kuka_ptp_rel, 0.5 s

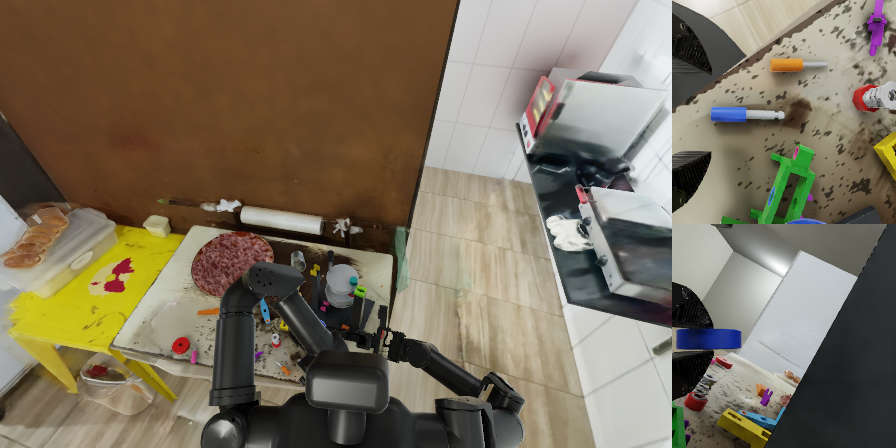R joints -26 -45 57 -102 -95 19 31, 364 58 139, 17 98 5, 49 -4 -87, 18. L joints 66 173 59 -141 -106 -72 5, 248 98 73, 17 17 -97, 73 -69 1, 64. Camera -121 26 1207, 68 1 -73, 4 -100 2

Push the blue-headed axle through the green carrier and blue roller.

R: GRIP(0.0)
L: PTP_REL {A1 1.52, A2 0.66, A3 0.76, A4 0.61, A5 -1.17, A6 -1.96, A7 1.33}
L: GRIP(63.5)
